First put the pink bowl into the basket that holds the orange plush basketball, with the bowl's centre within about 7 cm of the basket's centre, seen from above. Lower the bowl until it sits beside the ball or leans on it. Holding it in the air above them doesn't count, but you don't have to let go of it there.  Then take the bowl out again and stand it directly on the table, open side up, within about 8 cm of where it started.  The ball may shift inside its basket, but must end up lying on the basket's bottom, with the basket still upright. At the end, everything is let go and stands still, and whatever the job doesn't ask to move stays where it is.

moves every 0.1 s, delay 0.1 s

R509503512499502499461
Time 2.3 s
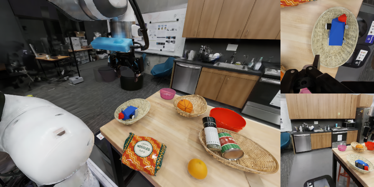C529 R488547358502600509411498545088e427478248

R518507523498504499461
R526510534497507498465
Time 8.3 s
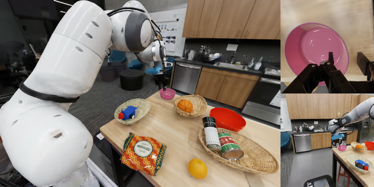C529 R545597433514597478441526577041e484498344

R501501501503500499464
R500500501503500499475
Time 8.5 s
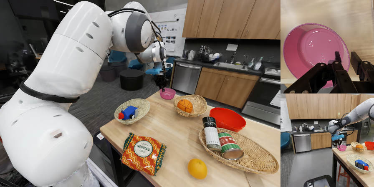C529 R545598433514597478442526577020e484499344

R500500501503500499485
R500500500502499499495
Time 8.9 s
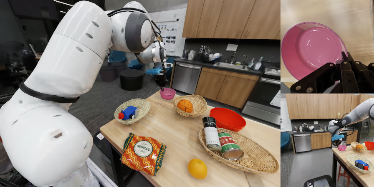C529 R545598434515597480442525577003e484498344

R499500497
R499500497
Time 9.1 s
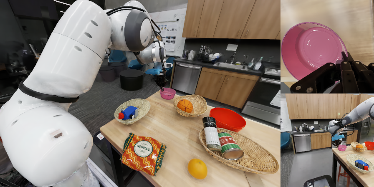C529 R545598434516597481441525577003e484498343

R500500498
hold
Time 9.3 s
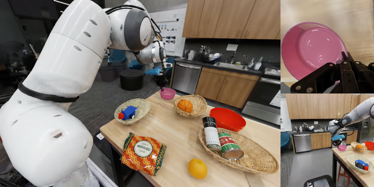C529 R545598433516597481441525577003e484497343

hold
R502476499
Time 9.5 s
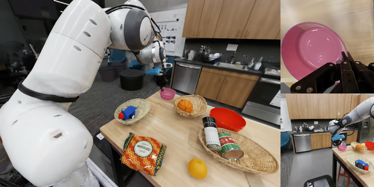C529 R545598433516597481441525577003e484497343

R502453499
R504430497
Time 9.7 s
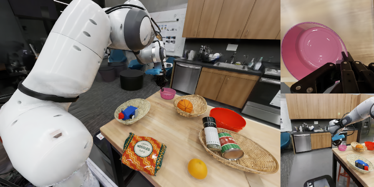C529 R545596433516597481442525577003e484496342

R504416495
R514420486500499501497
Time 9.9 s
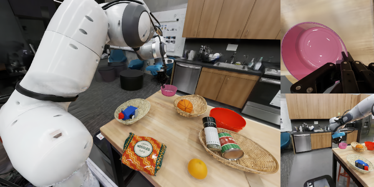C529 R546587433517597482442525578003e483494341

R524431477502499500497
R532458471503499499497
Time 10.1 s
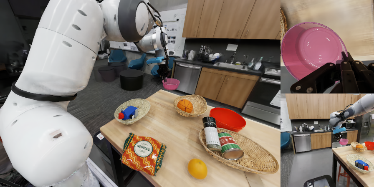C529 R549575431519597482443526578003e481490338

R535480467503499499497
R533496466504499498497
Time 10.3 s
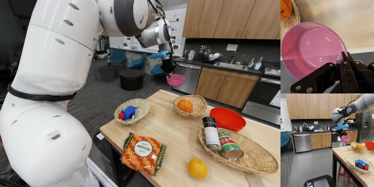C529 R555567427521596484444525579003e481487334

R522502477504498499497
R521503478504497498497
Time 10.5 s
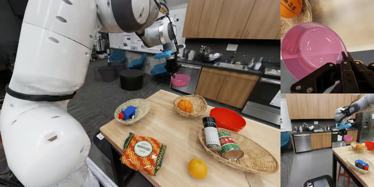C529 R561567421522596485445525580003e482485331

R523501477504497497497
R527500475505497496497
